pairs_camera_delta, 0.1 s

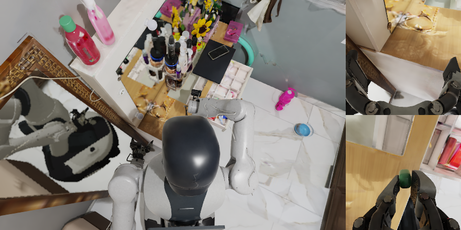R 160 -54 1334, 7 -5 100, 98 18 -6, 17. L -200 161 1236, 12 -84 53, 99 11 -5, 121. Camera 1449, -1 -30 -95

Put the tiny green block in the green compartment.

R: position x=+37 y=-13 z=+5 rotation rx=+0.4 ry=+1.1 rz=+2.3 grip=-17
